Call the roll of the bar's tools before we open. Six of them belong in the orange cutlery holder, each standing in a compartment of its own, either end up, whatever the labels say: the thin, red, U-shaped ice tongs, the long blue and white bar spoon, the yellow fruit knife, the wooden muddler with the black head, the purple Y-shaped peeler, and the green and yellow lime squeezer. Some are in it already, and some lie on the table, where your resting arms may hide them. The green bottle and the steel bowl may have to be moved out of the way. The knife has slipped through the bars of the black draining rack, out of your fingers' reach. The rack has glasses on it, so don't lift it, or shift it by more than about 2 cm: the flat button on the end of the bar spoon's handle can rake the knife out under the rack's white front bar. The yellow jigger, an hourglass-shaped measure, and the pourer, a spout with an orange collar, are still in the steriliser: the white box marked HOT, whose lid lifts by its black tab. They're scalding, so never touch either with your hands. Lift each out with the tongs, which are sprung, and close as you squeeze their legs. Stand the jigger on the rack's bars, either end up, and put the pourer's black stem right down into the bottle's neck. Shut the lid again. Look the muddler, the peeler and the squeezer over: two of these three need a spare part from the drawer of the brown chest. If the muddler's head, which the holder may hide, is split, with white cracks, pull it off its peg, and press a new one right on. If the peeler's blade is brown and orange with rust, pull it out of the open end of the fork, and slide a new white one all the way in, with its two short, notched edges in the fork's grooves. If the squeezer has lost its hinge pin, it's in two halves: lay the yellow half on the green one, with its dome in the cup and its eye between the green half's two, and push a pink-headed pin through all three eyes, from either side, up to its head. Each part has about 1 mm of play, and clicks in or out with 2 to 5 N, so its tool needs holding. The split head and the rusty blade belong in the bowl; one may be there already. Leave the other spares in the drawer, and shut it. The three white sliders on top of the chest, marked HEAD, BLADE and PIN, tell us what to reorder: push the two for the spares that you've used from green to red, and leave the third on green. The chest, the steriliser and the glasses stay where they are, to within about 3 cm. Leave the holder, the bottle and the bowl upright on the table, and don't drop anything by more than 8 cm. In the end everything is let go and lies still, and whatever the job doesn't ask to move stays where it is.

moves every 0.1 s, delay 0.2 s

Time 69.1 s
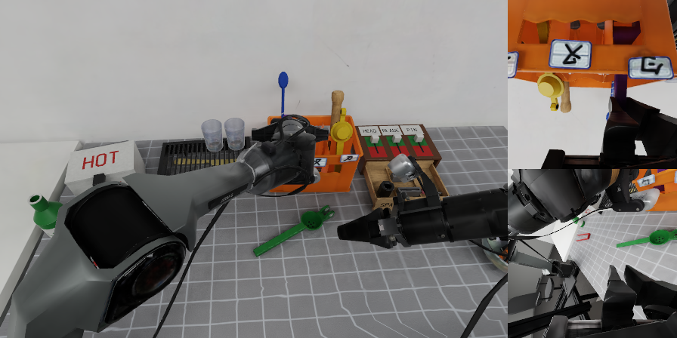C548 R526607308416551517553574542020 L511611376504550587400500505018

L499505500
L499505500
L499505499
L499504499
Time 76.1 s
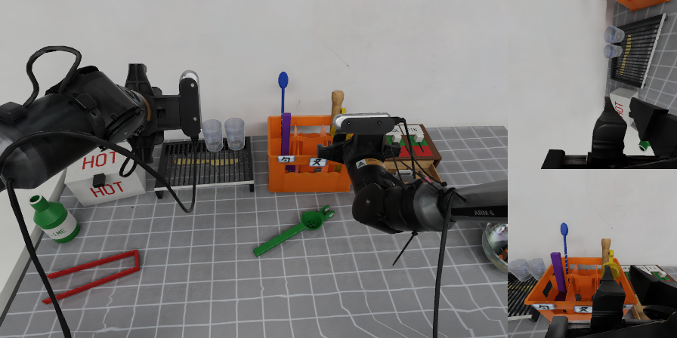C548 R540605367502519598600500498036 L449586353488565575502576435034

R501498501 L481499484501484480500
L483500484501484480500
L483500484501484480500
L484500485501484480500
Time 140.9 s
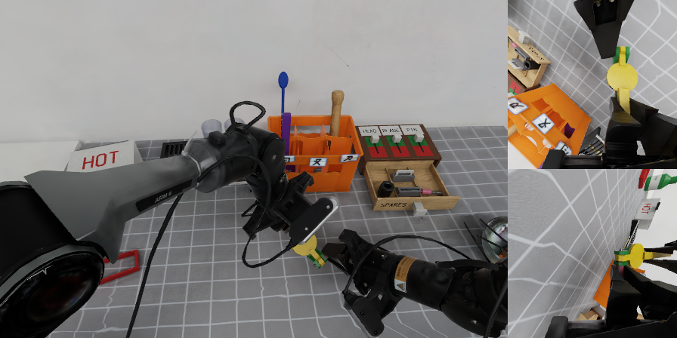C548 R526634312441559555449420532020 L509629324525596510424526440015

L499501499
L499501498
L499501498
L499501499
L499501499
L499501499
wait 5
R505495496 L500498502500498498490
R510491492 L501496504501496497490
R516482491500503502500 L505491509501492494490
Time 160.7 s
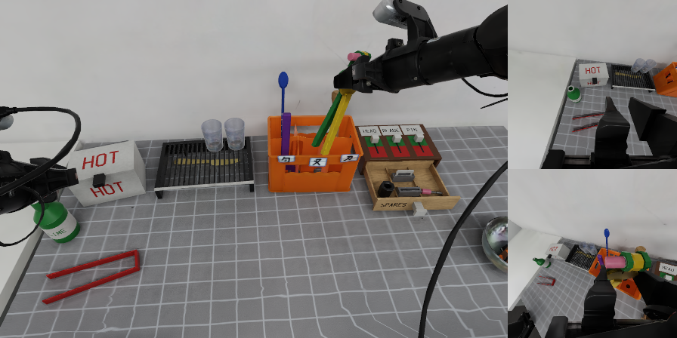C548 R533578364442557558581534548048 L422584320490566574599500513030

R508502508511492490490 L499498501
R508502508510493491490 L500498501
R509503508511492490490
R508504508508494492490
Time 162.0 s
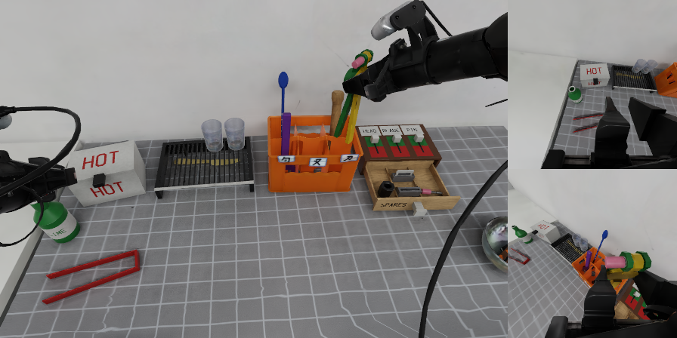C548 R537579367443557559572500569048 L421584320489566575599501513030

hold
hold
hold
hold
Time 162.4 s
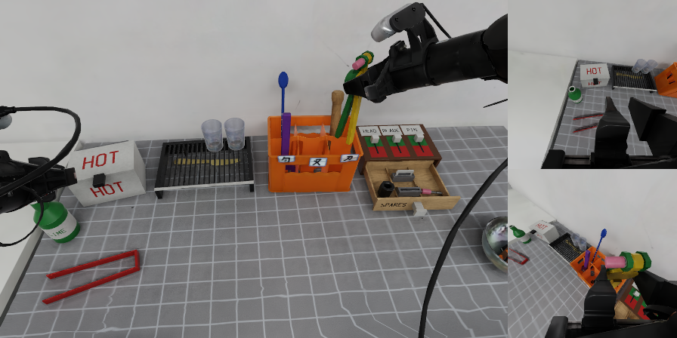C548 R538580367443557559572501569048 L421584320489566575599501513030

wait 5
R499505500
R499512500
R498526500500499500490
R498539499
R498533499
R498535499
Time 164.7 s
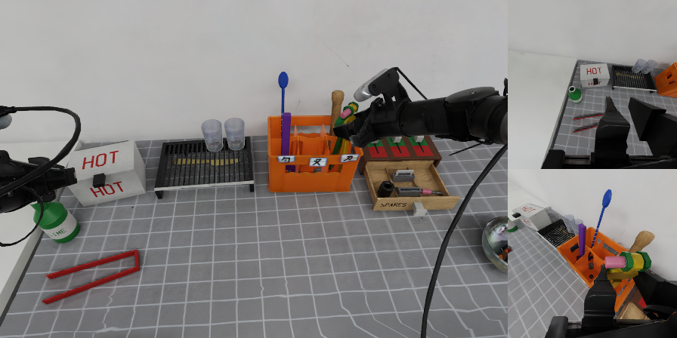C548 R538608370443558558572502569048 L421584320489566575599501513030

R497509499498498500490
R497507500498498500490
R497507500498498501490
R496506499
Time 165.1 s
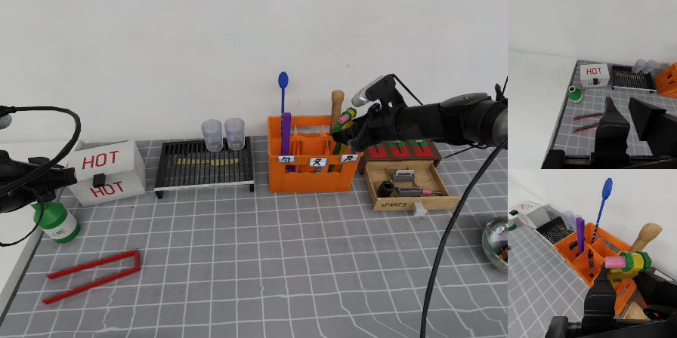C548 R538612370443560557573504569048 L421583320489566575599501513030

R497504498
R497501498
R497499497
R496499497
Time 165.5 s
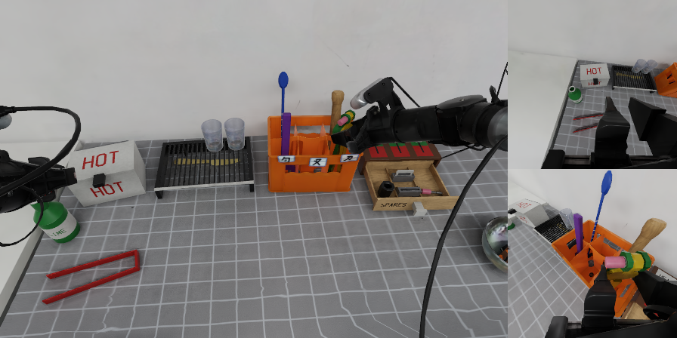C548 R538614371443560556573505568048 L421583320489566575599501513030

R496499497
R496499497
R496499497
R497499498
R498499499
hold
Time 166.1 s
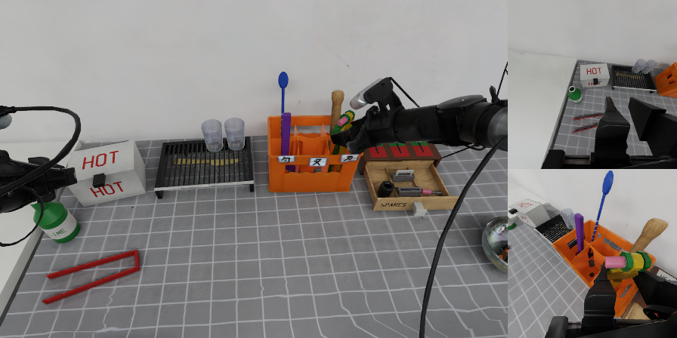C548 R538614371443560555572505569048 L421583320489566575599501513030

hold
hold
hold
R500501499499500500518
R500501499499500500518
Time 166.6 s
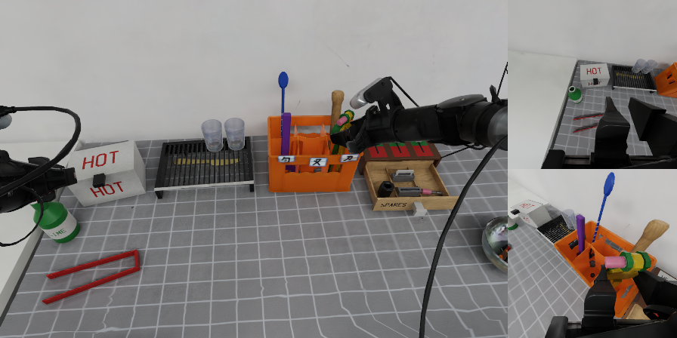C548 R538613370442560555572505570048 L421583320489566575599501513030

R500500500500500500514
R501502499
R501503498
R501503499
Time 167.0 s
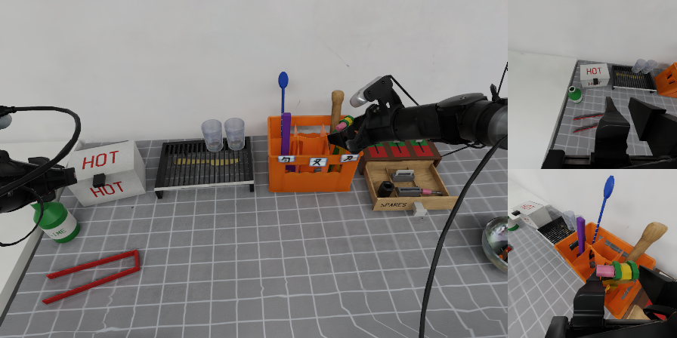C548 R537613371442559555572506570064 L421583320489566575599501513030

R501503499
R501502499
R501503499
R501502499
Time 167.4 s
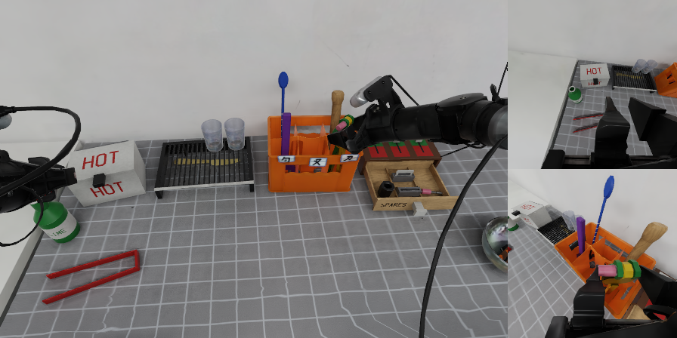C548 R537613371442559555572506570064 L421583320489566575599501513030

hold
hold
hold
hold
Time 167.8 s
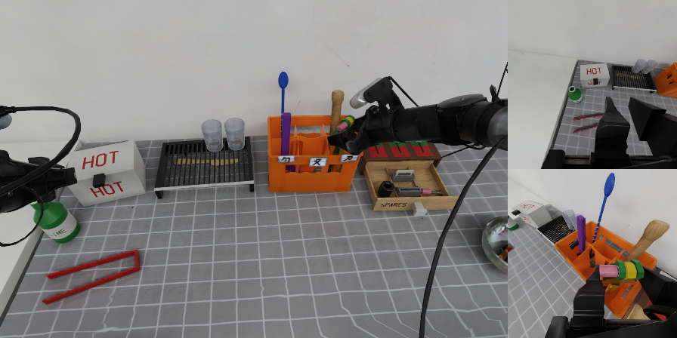C548 R538613370442560555572506570064 L421583320489566575599501513030

R504495497
R507489493
R515479487499501499500
R520472481
R526480481497506498500
R528491484496510496500
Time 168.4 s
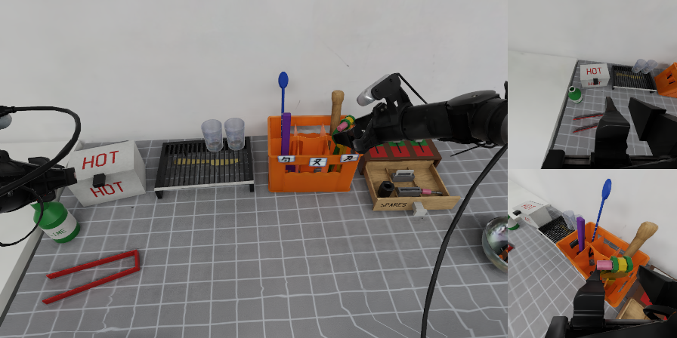C548 R541609368443560556572505569064 L421583320489566575599501513030

R532504488494515494500
R536512492494518493500
R540512495496521493500
R541509496499522493500
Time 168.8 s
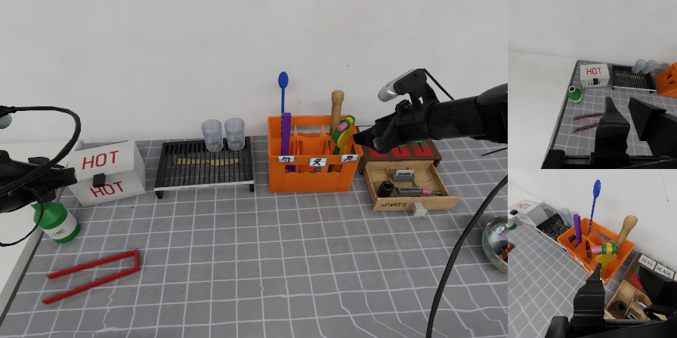C548 R549606362451565557579505562064 L421583320489566575599501513030

R542508495502523493460
R542507493504523493460
R541512490504522494460
R539516488503521495471
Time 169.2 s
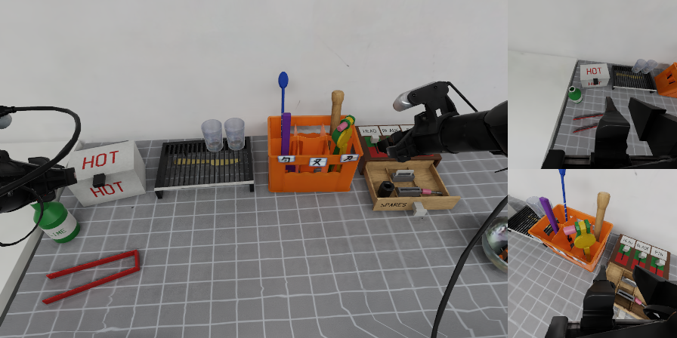C548 R562611359470571564591500542040 L421583320489566575599501513030

R531514490502516496485
R525518489501515497500
R523522487501513498500
R521525485500513498500
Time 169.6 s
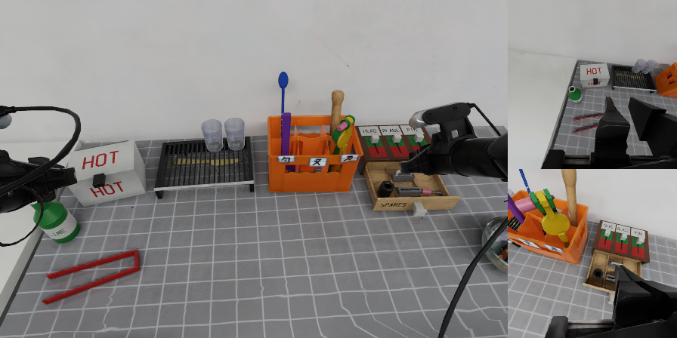C548 R573617355488571569597495522000 L421583320489566575599501513030

R517527483498512498500
R511519489501507500500
R509522487501505501500
R506519491501503501500
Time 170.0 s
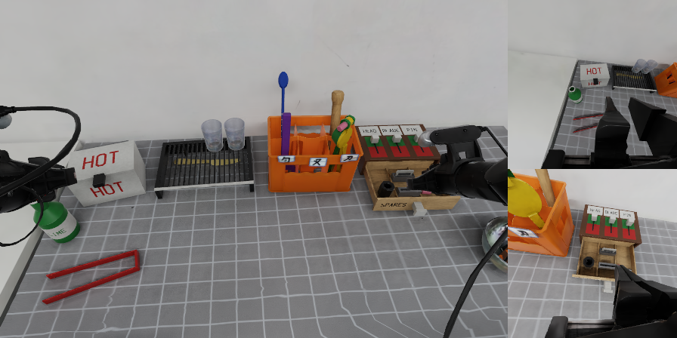C548 R579625349500574568599493508000 L421583320489566575599501513030

R502524484500503503500
R500526480500503504500
R500525480500503504500
R499519485500503503500
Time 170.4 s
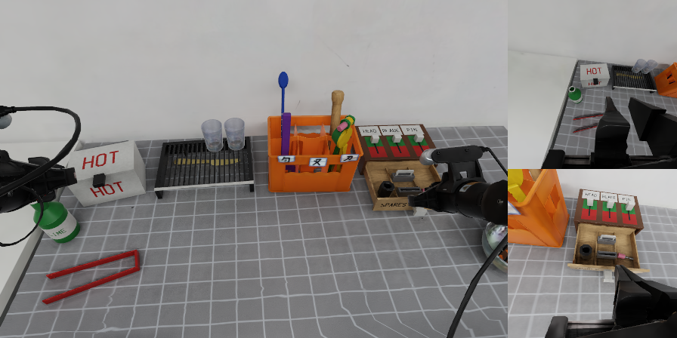C548 R581632343502575566600494504000 L421583320489566575599501513030

R497515490501502503500
R496512492501501503500
R495511494501501504500
R494510495501499503500
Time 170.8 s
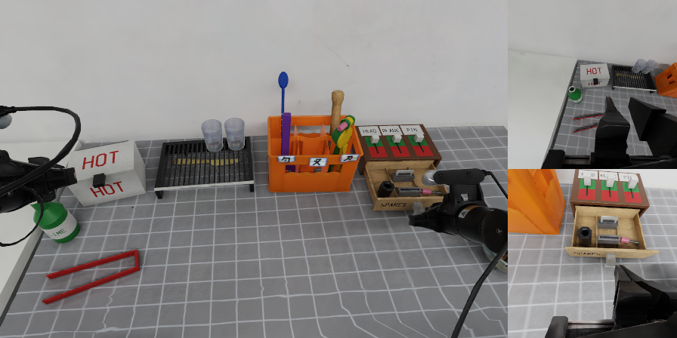C548 R581639336502576565600497501000 L421583320489566575599501513030

R495507497
R496506501
R497507505
R497508507
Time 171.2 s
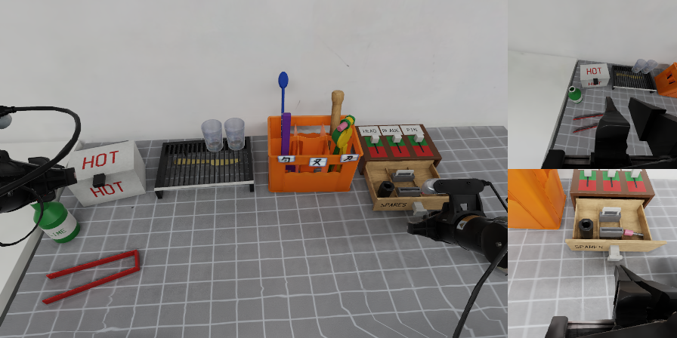C548 R580642334500576565600500501000 L421583320489566575599501513030

R496508508501500501500
R496504508
R497501508
R497499508
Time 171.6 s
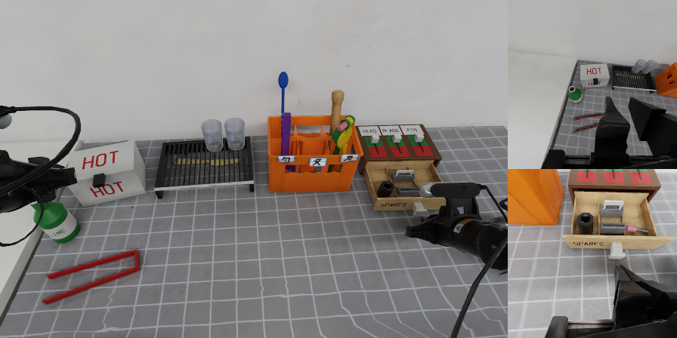C548 R580645334500577563600500501000 L421583320489566575599501513030

R498498507
R498498507
R497498507
R498498506
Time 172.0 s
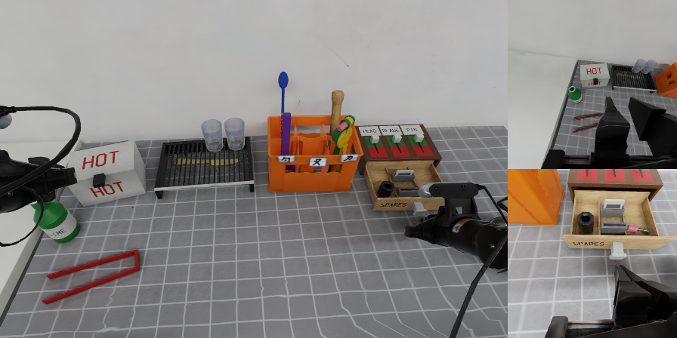C548 R580645334500577563600500500000 L421583320489566575599501513030

R498499503
hold
hold
hold
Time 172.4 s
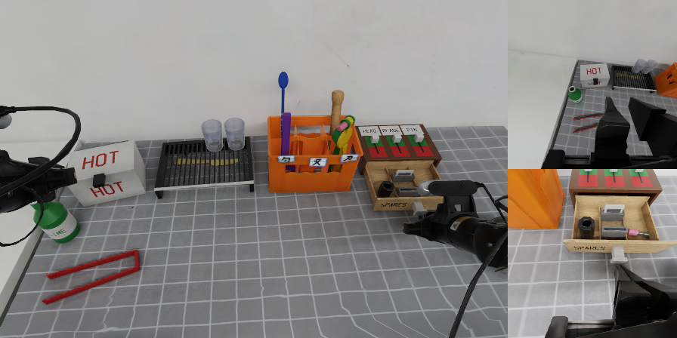C548 R580645336500576565600500500000 L421583320489566575599501513030

R500500507
R501500515
R500499527
R500499534
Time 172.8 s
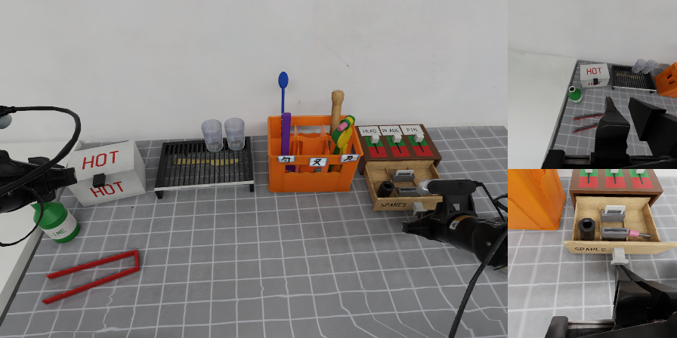C548 R580645337499576565600500501000 L421583320489566575599501513030

R500499538
R500499535
R501499525
R501499520
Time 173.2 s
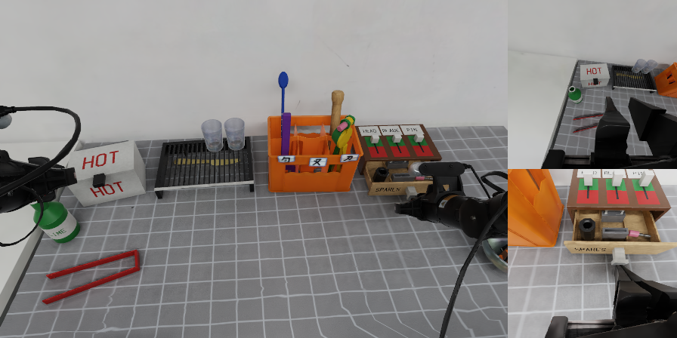C548 R580645349499575566600501501000 L421583320489566575599501513030

R501500518
R500499517
R500499514
R500500509
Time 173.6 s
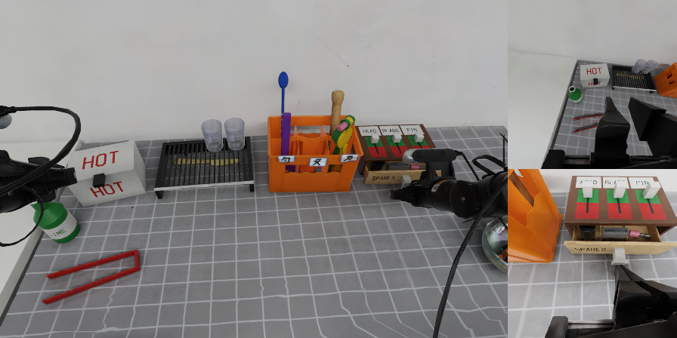C548 R579645356499576565600501501000 L421583320489566575599501513030

R501500507
R501500507
R500500508
R500500506
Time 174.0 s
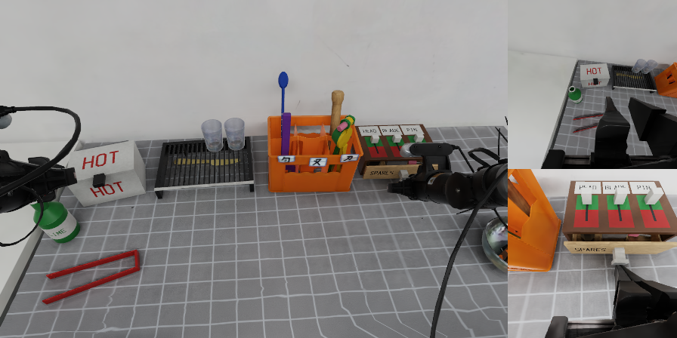C548 R579645360499576565600501500000 L421583320489566575599501513030

R500499506
R501499506
R501500504
R501499502
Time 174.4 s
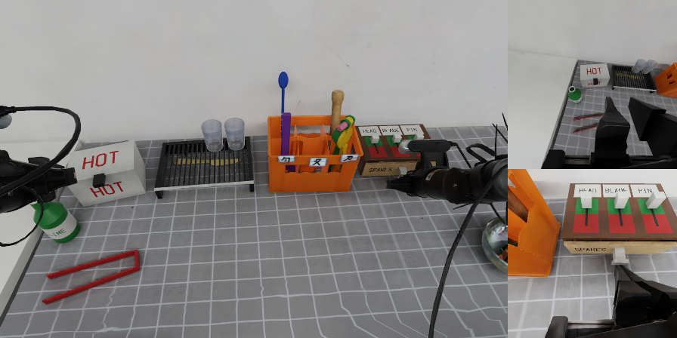C548 R579645362499576565600501500000 L421583320489566575599501513030

R500498502
R500497502
R500497502
R500497502
R500497502
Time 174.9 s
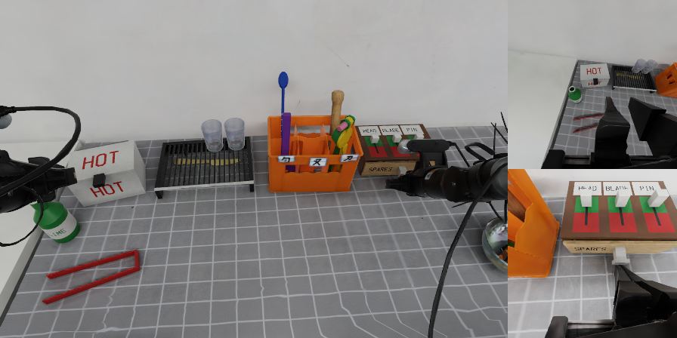C548 R579645363499577564600501500000 L421583320489566575599501513030

R500498502
R500498502
R500498502
R500498502
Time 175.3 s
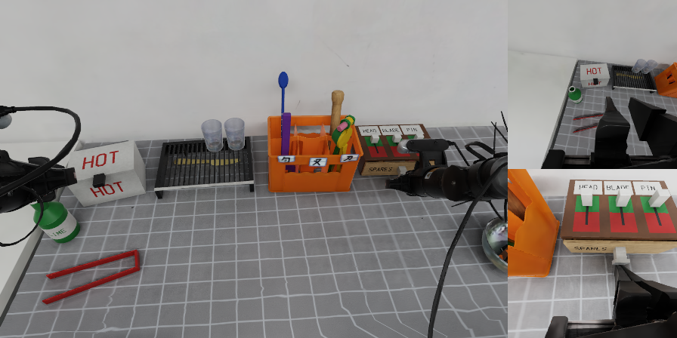C548 R579645363499577564600501501000 L421583320489566575599501513030

R500498502
R500498501
R500498501
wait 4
R501494496
R501489491
R501481489
R502477486
R502477499499500500500
R503480510498500500500
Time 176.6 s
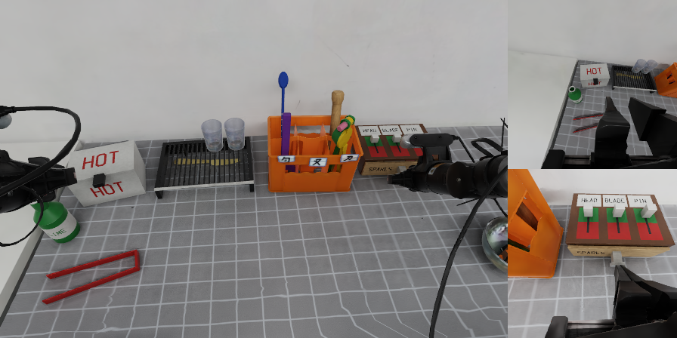C548 R579639363499574567600500501000 L421583320489566575599501513030

R503477526
R504473535497501500500
R504486530493501500534
R504503519490501500534
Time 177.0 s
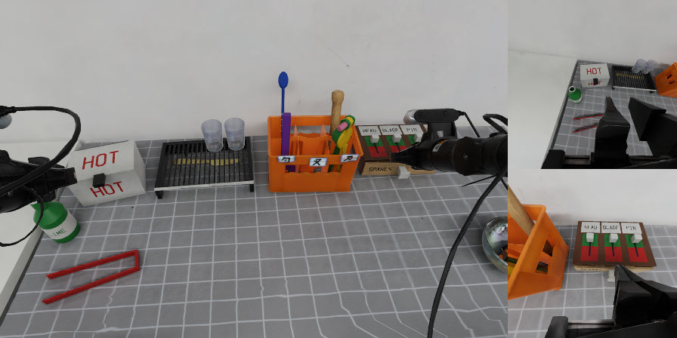C548 R579627372498571571600500502000 L421583320489566575599501513030

R504515509487501500524
R504518504488501500505
R504516502489501500500
R503515500491501500500
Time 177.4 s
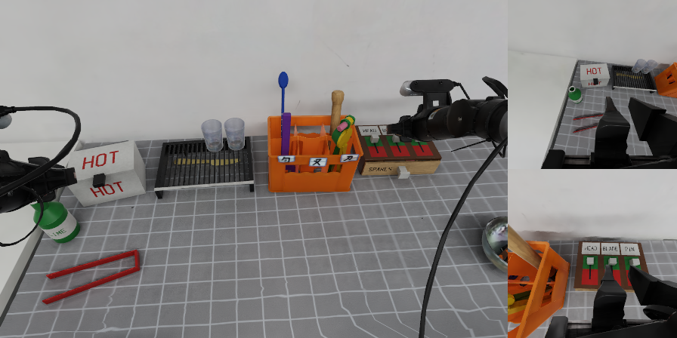C548 R578622382498573568600501502034 L421583320489566575599501513030

R504514497492501499500
R504516496492501499500
R504517497491501500500
R503518498490501500500
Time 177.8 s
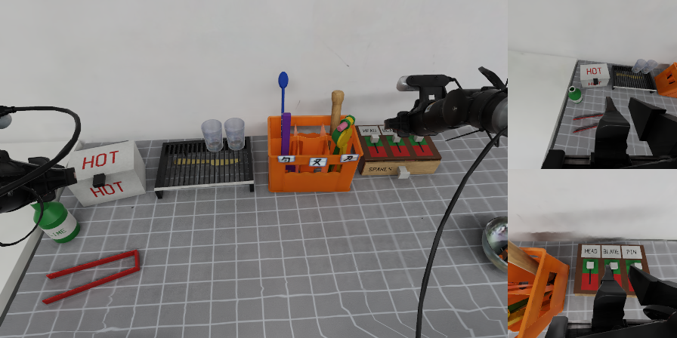C548 R578623385498575566600501502034 L421583320489566575599501513030

R503517497490501500500
R503516494492501500500
R503515492493501500500
R503514491494501500500
